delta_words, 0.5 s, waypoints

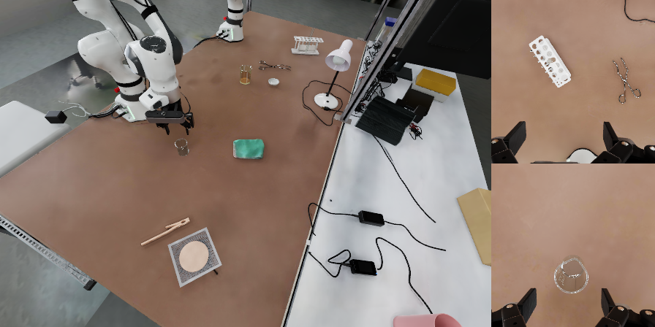R -235 629 597, 0 100 0, -100 0 -5, 77. L 442 237 1602, -6 100 3, -51 -1 -86, 89. Camera 760, 6 81 58, 100 -7 0

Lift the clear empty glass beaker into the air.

R down 74 near 2 tipaway 0 close 1
